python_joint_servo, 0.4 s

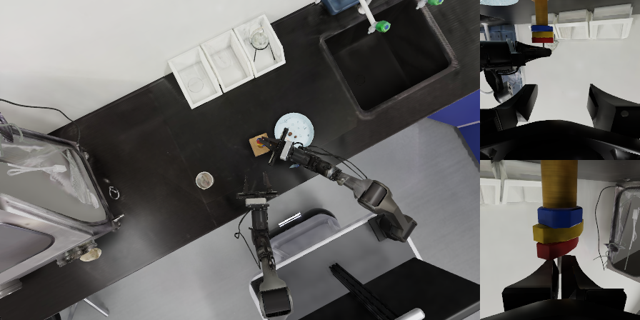R joints 27 141 -98 -20 -38 17, 582 42 161, 78 63 0, -63 78 1, 2. L joints -17 104 -44 9 -51 -6, 460 137 199, 91 -41 -9, 41 91 0, 61. Camera 461 208 1237, 8 -4 -100, -45 -89 0
right.servo_j([0.468, 2.453, -1.704, -0.341, -0.662, 0.298])
right.gripper.move(0.002)
left.servo_j([-0.302, 1.823, -0.760, 0.154, -0.891, -0.097])
left.gripper.move(0.061)

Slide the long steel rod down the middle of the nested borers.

right.servo_j([0.474, 2.458, -1.699, -0.334, -0.678, 0.288])
right.gripper.move(0.000)
left.gripper.move(0.062)
